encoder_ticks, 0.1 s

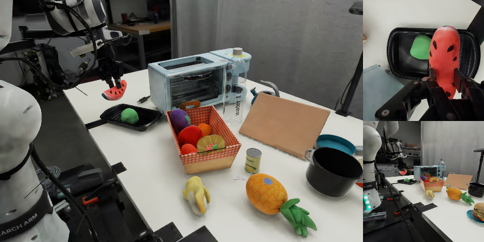R joints 34 25 24 -105 -24 115 39, 369 458 147, 7 -27 -96, -51 82 -27, 33. Camera 104 -456 497, 46 74 -50, 84 -55 -4
2440,2328,2318,849,1771,3357,2494,33

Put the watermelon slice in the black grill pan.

2467,2355,2306,881,1738,3339,2534,0
